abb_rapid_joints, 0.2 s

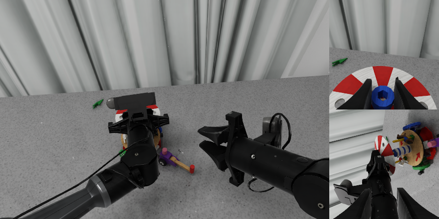R joints 24 56 -65 19 41 79, 264 -143 258, 73 53 -43, -44 -11 -89, 27. L joints -56 109 -96 74 58 -92, 424 1 184, 94 7 -34, 8 -100 1, 22. Camera 2 -30 654, 66 -7 -75, -10 -99 0
T_ROB_R: MoveAbsJ [23.5,56.2,-65.4,18.5,40.9,78.6], vmax, fine, tool0;
T_ROB_R: g_MoveTo 26.6;
T_ROB_L: MoveAbsJ [-55.9,109.1,-95.9,74.3,58.4,-92.5], vmax, fine, tool0;
T_ROB_L: g_MoveTo 21.6;

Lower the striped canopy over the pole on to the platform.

T_ROB_R: g_MoveTo 26.9;
T_ROB_L: MoveAbsJ [-55.9,109.2,-94.4,75.3,57.9,-94.4], vmax, fine, tool0;
T_ROB_L: g_MoveTo 0.0;
